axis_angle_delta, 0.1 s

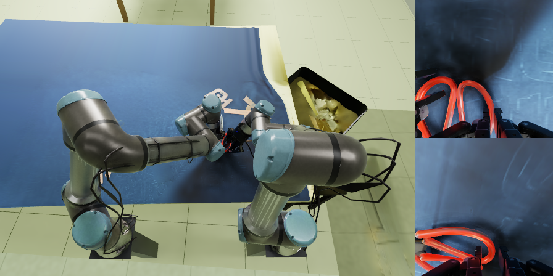R 393 -137 26, -15 44 -88, -95 -30 1, 26. L 440 -60 22, 0 0 -100, 4 100 0, 9. Camera -120 -37 1059, 49 0 -87, -1 -100 0

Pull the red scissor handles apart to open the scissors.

right position: -0.1 0.1 -0.8; rotation: 0.32 0.69 0.65 0.1; gripper: 0.0
left position: -0.1 0.0 -0.3; rotation: 0.85 0.51 -0.11 0.2; gripper: 0.0
